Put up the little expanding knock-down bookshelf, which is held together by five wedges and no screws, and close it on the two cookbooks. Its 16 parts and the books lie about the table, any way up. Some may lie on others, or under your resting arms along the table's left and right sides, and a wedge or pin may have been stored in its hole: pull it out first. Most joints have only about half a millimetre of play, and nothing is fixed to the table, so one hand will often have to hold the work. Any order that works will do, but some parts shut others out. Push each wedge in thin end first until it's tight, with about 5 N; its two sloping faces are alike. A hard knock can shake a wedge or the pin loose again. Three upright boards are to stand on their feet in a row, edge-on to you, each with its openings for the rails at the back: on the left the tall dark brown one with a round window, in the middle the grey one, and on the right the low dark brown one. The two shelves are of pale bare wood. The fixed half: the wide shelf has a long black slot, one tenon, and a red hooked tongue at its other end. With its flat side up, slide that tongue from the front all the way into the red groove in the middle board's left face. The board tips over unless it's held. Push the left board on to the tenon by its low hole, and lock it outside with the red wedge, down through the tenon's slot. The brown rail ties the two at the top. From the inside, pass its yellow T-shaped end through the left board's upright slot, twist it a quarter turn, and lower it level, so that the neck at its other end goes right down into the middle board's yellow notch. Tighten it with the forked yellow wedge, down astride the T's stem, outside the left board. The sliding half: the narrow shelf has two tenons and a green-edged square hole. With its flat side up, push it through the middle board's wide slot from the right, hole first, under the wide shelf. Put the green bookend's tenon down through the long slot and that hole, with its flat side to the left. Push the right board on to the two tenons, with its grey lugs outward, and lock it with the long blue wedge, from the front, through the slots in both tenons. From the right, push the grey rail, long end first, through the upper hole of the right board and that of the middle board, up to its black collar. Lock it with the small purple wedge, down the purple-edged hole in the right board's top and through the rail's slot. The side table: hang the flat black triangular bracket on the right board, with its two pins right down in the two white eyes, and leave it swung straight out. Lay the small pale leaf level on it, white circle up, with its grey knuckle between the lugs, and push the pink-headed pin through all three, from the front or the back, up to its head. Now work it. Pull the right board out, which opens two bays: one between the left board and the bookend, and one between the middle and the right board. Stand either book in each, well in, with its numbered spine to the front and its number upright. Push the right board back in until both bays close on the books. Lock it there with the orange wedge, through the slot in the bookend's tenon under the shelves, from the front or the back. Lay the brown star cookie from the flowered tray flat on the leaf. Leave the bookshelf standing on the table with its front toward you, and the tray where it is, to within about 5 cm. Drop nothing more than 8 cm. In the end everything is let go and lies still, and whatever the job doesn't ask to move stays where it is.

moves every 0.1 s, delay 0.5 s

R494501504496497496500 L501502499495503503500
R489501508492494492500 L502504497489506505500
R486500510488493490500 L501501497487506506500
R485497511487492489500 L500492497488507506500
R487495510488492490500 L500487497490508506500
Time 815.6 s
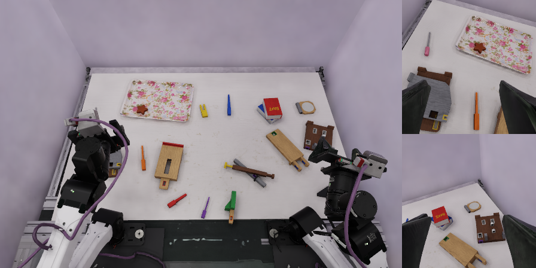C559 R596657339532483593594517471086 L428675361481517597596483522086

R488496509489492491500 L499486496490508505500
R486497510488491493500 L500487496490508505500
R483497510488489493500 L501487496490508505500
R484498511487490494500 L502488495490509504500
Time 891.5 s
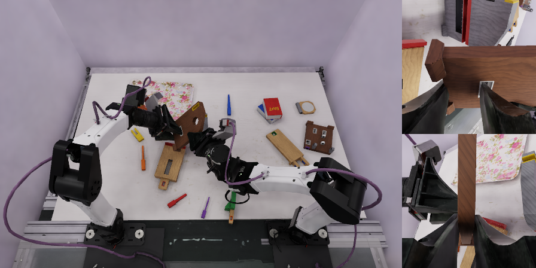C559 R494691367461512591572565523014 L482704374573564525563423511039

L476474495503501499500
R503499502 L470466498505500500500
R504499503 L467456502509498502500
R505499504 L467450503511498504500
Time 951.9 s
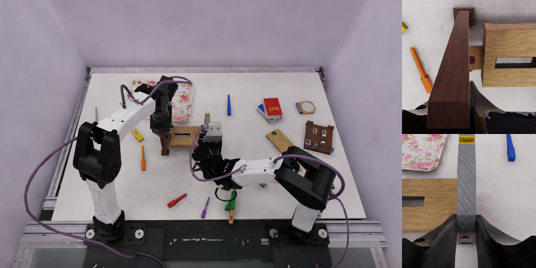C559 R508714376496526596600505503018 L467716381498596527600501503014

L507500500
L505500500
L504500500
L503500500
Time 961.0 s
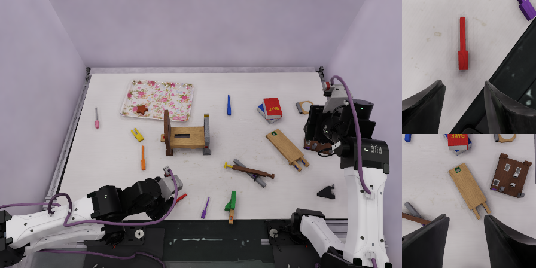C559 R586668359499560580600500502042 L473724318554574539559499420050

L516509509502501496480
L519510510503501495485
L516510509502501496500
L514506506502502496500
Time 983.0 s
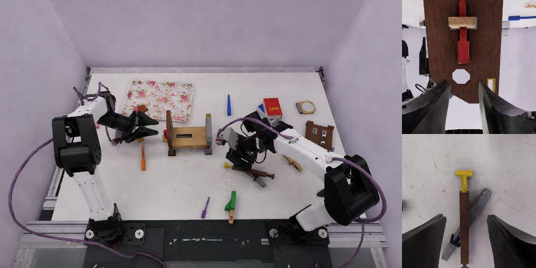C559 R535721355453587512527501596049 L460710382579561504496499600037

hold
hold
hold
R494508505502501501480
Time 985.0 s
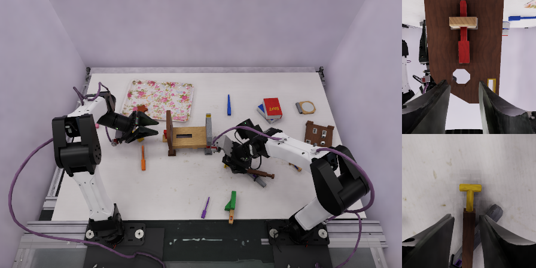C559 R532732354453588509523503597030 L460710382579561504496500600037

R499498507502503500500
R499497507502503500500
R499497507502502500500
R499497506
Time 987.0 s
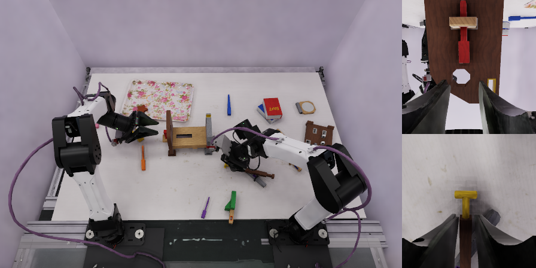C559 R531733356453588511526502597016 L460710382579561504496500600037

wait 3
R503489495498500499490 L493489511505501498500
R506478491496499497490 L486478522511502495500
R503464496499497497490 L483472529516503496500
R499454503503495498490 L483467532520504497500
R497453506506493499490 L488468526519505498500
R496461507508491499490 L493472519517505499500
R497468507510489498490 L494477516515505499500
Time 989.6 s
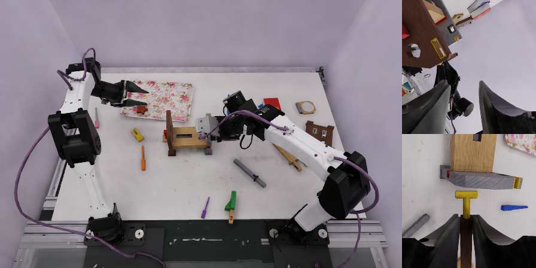C559 R515695372445578531486455588013 L452687402578559522514449585037

R477455518531486501490 L521468502529515512500
R479457516530488501490 L524466500530515511500
R480459514529489501490 L526463498531516511500
R482461511528490501490 L528464496532516509500
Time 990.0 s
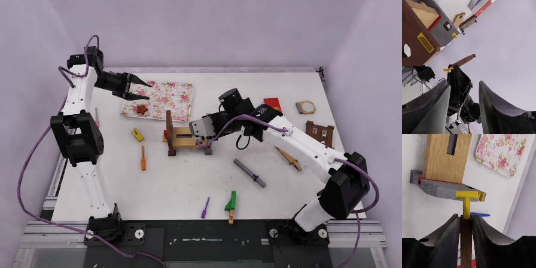C559 R510689375441572538474439575013 L456680403577560524526437574037

R484463509527491501490 L529461494533516509500
R488469507523493501490 L525465494530514507500
R492474505520494501490 L520463496530512506500
R495479503517496501490 L515463497529510504500
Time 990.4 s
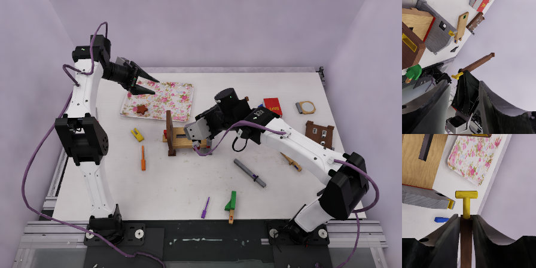C559 R503682379436563545465425556013 L463673403575561526540426555037

R496482502515496501490 L514463497529509504500
R496482501515497501490 L514462496529509503500
R496482501515497501490 L515461495529510502500
R496482501515497501490 L516462495529510502500
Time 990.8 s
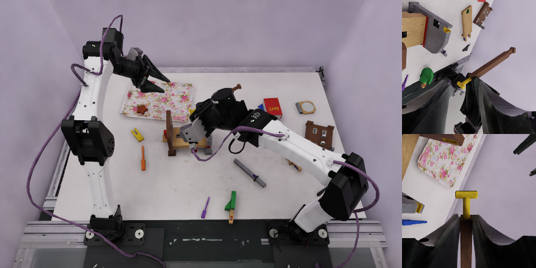C559 R497675380432553550461416536013 L472669401576560525551421535037

R497482500515497501490 L515463496529510502500
R496482499516496501490 L519460495532512501500
R495483497517496500490 L523457492536515501500
R495486494518495500490 L524455490539517500500
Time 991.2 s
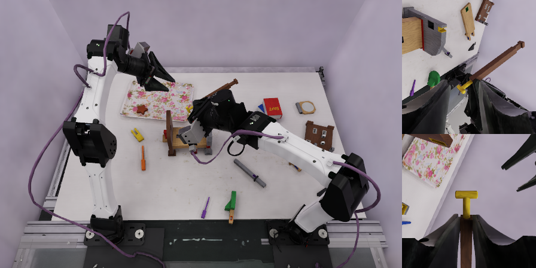C559 R495672381430549552459413526013 L477666399577559526555419520037

R496490493519496500490 L524454489541518500500
R499490495515497500490 L521455490541517499500
R501488498512499501490 L519459490540517499500
R502483501509500503490 L517464491537516498500
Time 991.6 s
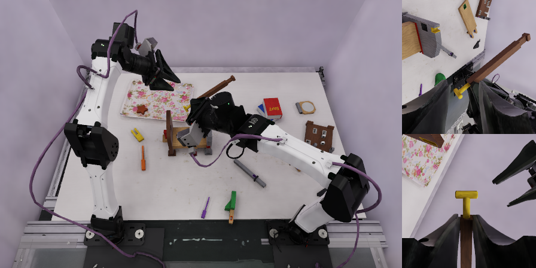C559 R493670381428544554457411516014 L482663397578557525557418505037

R503485502508501503490 L516468491534515498500
R503488501506501503490 L514471493533514498500
R504490500506501502490 L513471493532513498500
R503492500504500502490 L512470493532512498500
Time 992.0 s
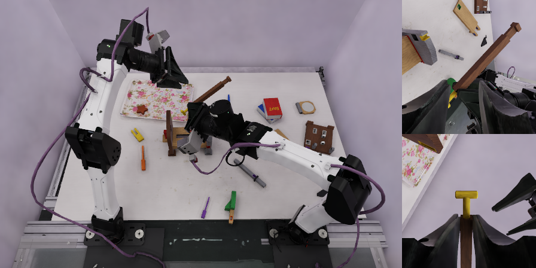C559 R491671378426540554454411504014 L488658394581552526557422477037

R502494500503500501490 L512468493533512498500
R500496500 L511468493533512498500
L511469494533512498500
R500503500 L510471495533511499500
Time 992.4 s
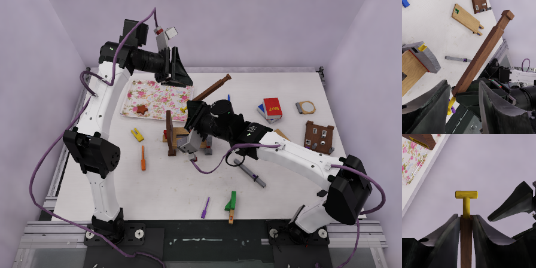C559 R491669379426537556456410500014 L492656391584548526554430453037

R500503500 L510472495533511499500
R500503500 L510472496533510499500
R500503500 L509471497534509499500
R500503500 L509472498532507500500
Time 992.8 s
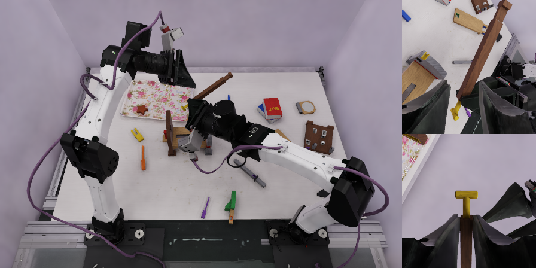C559 R492667378425534557457410497014 L495654389586545526550439439037

R500503500 L509474498531506500500
R500503500 L511476500528504500500
R500502500 L511479502524502499500
R500502500 L510479505521501499500
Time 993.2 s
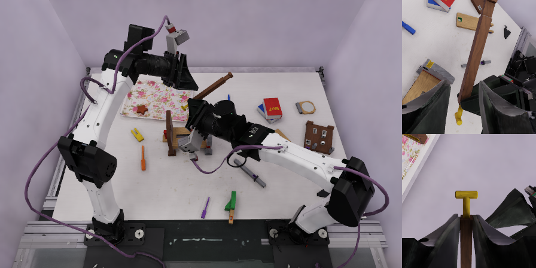C559 R492667378425534557457410497014 L497654388587542525545452425037

R500502500 L510479506520500499500
R500502500 L509478505519500498500
R500502500 L510479504518500498500
L508478503517500498500
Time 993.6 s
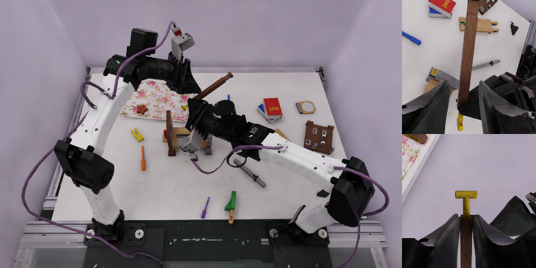C559 R492667378425534557457410497014 L500654385588540525540466415037

L505474504516500498500
L502473504515500497500
L501473504514499497500
L501473503514499497500
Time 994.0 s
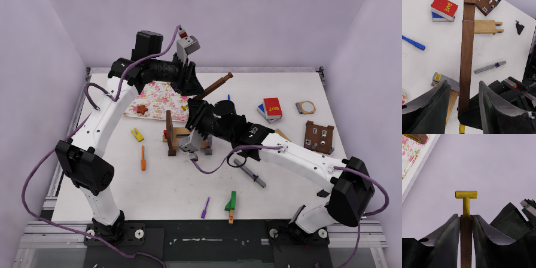C559 R492667378425534557457410497014 L503655386588540526539471413037

L501473503514499497500
L501474502512499497500
L501479501510500497500
L501487502506500498500
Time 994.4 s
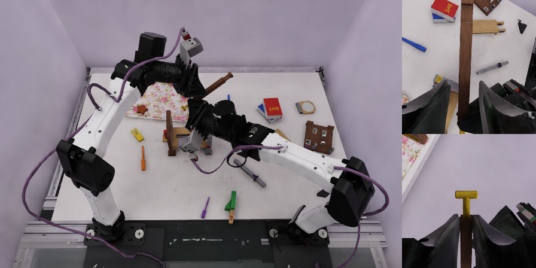C559 R492667378425534557457410497014 L504656386588540526539473412037

L501495503
L501501502
L501502501
L501502501
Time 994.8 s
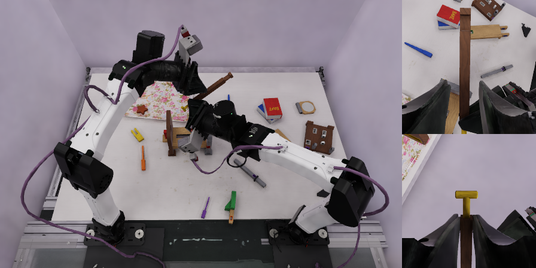C559 R492667378426534557457410498014 L504652386588536530539480410037

L501502501
L500502501
L500503501
L500505501
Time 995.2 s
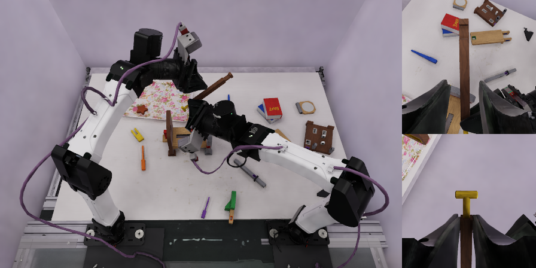C559 R492667378426534557456410498014 L504649386589534532539484409037

L501505501
L500505501
L500505500
L500503499
L500502499
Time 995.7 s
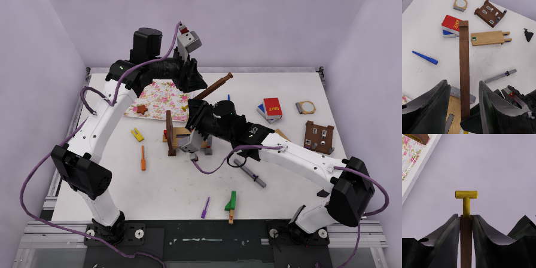C559 R492667378426534557456410498014 L504648387589533532539485409037

hold
hold
hold
L509502504500499500493
L516504507500499499493
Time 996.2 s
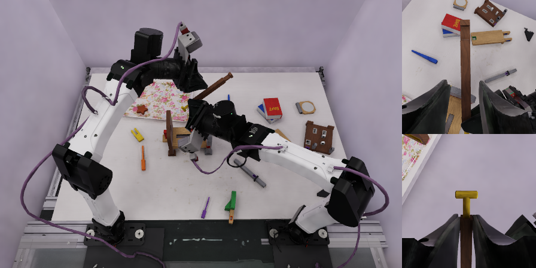C559 R492667378426534557456410498014 L504649387589534532539484409037

L520504510500498499494
L519503510
L515499510502498498500
L513496509503498498500
L511494508503499498500
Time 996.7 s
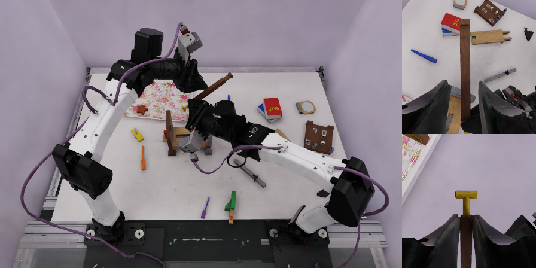C559 R492667378426534557456410498014 L505650387589534531538484409034

L511495507503499498500
L511496507502498498500
L510496506502498498500
L510496506502498498500
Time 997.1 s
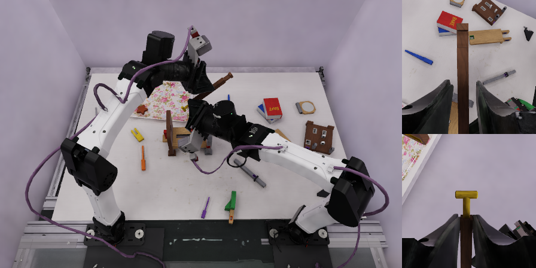C559 R492667378426534557456410498014 L511654388588536530538482409031

L507495506502498498500
L505493506502498498500
L503492505503498498500
L503491505503499498500
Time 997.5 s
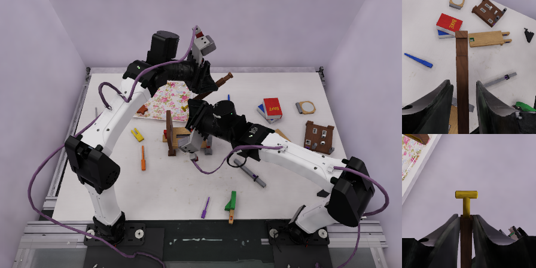C559 R492667378426534557456410498014 L513654389589536530538482409031

L502493504502499498500
L502493504502499498500
L502494503
L502496503
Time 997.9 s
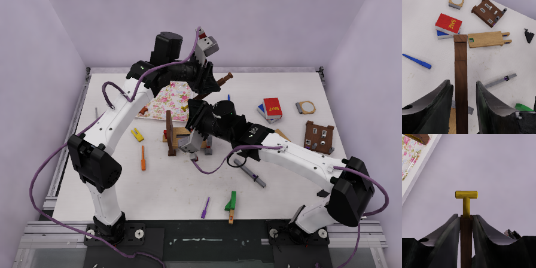C559 R492667378426535557456410498014 L515655390588536530538482409031

L501497502
hold
hold
hold
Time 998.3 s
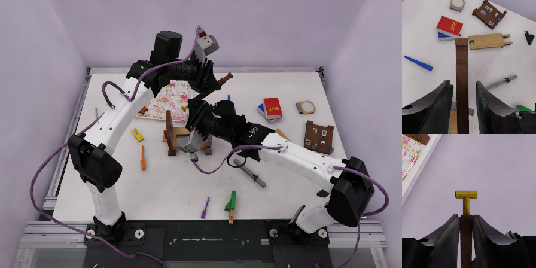C559 R492667378426535557456410498014 L515654390589535530538482409031

hold
hold
hold
L500500500500500500470
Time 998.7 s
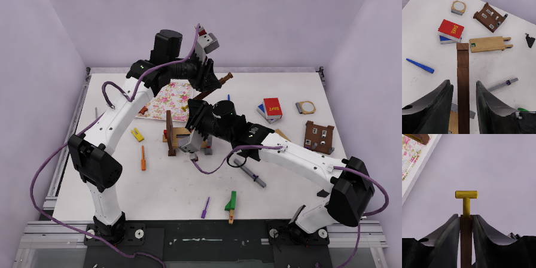C559 R492667378426535557456410498014 L515653391589534531538483409031

L500500500500500500470
L500500500500500500481
L500500499500500500488
L500500499500500500488
L500500500500500500488
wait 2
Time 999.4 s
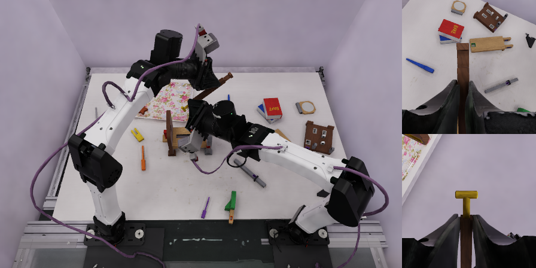C559 R492667378426535557456410498014 L515653391589534531538483409013

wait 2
R500500500500500500517
R500500500500500500517
R504500497500500500516
R508499494
R513496489
R519494485
R527489479
R531486476
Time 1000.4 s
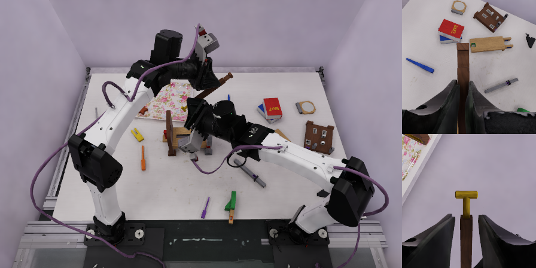C559 R492667378426535557456410498029 L515653391589534531539483409013

R535493478495502500500
R536502483491505500500
R538512488486507500500
R539518492483509501500
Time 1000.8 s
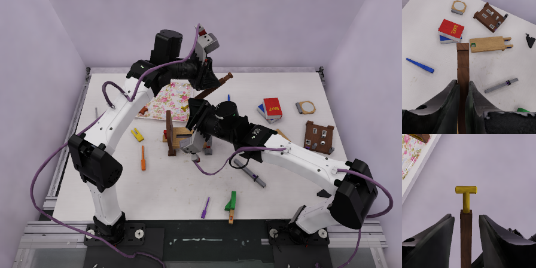C559 R494666377425534558457410497029 L515653391589534531539483409014

R544517497480513504500
R547513501479516508500
R543511502480515509500 L498512502499502504490
R536509502482514509500 L495523506499504508490
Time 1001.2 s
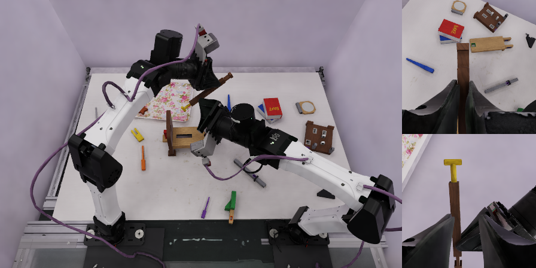C559 R502659371425531558460409497029 L515653391589534531539483409014

R528507500484511508500 L493533508498506512490
R523504499486510509500 L492542507496508514490
R526499500487511510500 L495547508498509517490
R529494500487513512500 L498549508501510518490
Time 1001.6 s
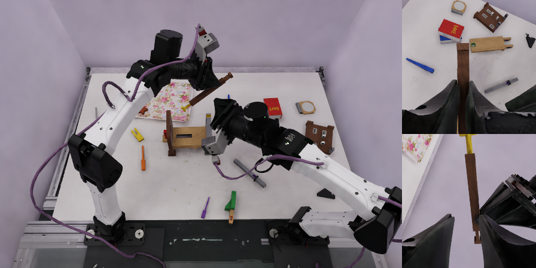C559 R514659371431536563464408514029 L515653391589534531539483409014

R528491500488512512500 L500543507503510517490
R530491499487514514500 L505545501506511518490
R532494499485515515500 L508545498509511520490
R525497497488512513500 L508534494508510516490
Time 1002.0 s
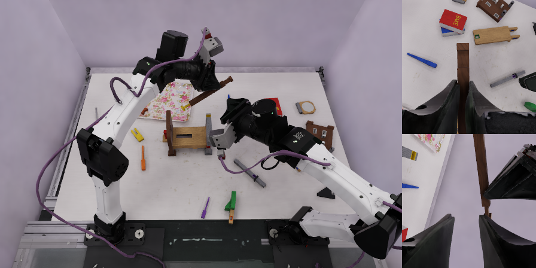C559 R522663373437542566471409530029 L516661394587542527536485408014

R524497496488512513500 L503537492507511516490
R523497494488512514500 L495540494506512516490
R522497495489512513500 L491539495505511514490
R526494495488514514500 L485547494500512513490
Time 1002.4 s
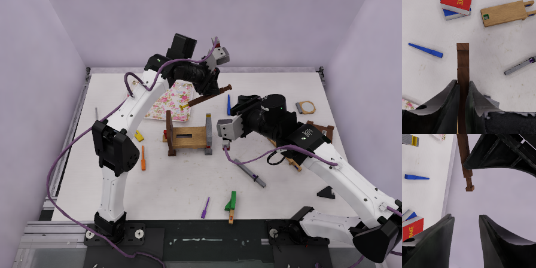C559 R531662376443543570483411541029 L517674398581554522530493405014

R527495493488515516500 L478554492496513512490
R523495493490513513500 L479546491494511509490
R524496492489514515500 L478541491493509507490
R524497491488515516500 L476533493492508504490
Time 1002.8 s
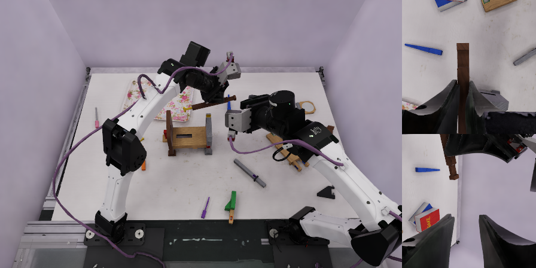C559 R539662377450545574500415552029 L521683396576563518519505402014

R530496491487518518500 L481524492493506502490
R531496489487520519500 L486518491493505501490
R529496486487520520500 L492515489493504501490
R528497485487520520500 L495512488493504501490
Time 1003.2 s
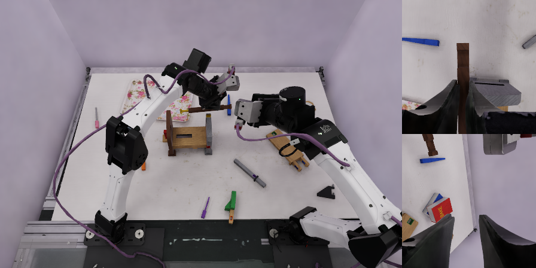C559 R546661377455547576515420558029 L517694396571570512510506401014

R528497484488520521500 L495511488493504501490
R527498484488521521500 L495511489493503501490
R525499482489521521500 L495509491494502500490
R522498481489520521500 L496506494496501500490
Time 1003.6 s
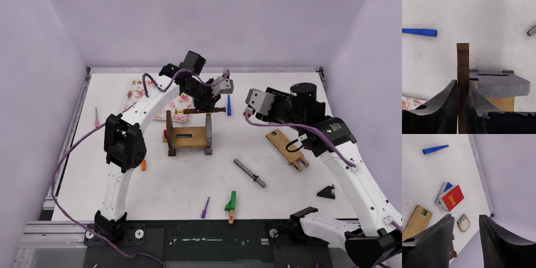C559 R556661377464550579537430561030 L514697397570571509507506400014

R522498481490521521500 L496504496
R522498480491521522500 L498501498
R520498479491521522500
R519498479492521522500 L500497500
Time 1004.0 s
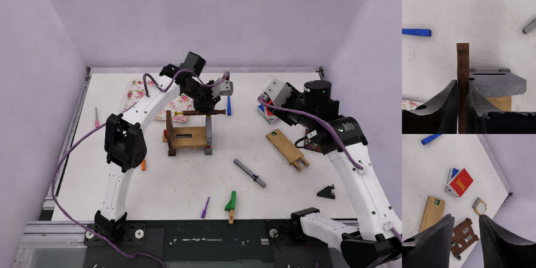C559 R565660374473552581560443557030 L513699395570571505505502400014

R517498479493521522500 L500497500
R515499479493521522500 L500497500
R514501478494521522500 L500497500
R513501479495521522500 L500497500
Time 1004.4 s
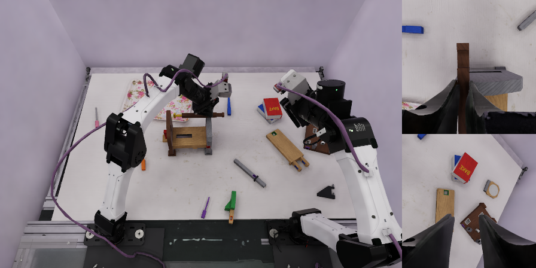C559 R572660372481555581577457547030 L512701394570571503504499400014

R513503480496521521500 L500498500
R513506481497520519500 L500498500
R507506485497514515500 L500498501
R503512488497509512500 L500498500
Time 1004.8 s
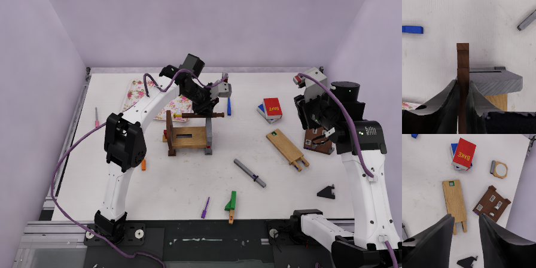C559 R579660368489557581591473531030 L512701394570571502504499400014

R499519490496506509500 L500498501
R499523491495504508500 L500498500
R499520493496504507500 L500498501
R501515495498504506500 L500498501
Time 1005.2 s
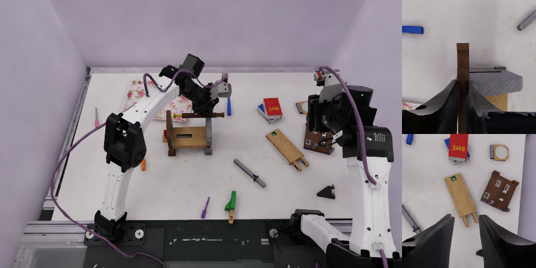C559 R585660363497557582599488512030 L512701394570571503504500400014

R500514496499503505500 L500498500
R500513496499503505500 L500498500
R500511497500503505500 L500498501
R500507499500502504500 L500498501
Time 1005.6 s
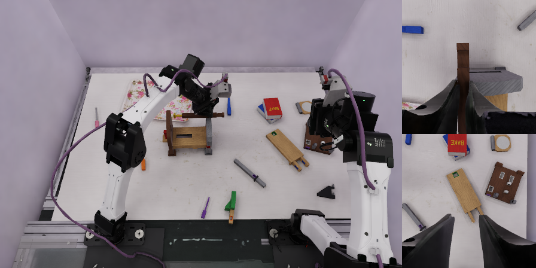C559 R585663361499559581600494506030 L512701394570571503504500400014

R499506500501502504500
R498504501501501504500 L500498500
R498504500501501504500 L500498500
R498504500500501503500 L500498500
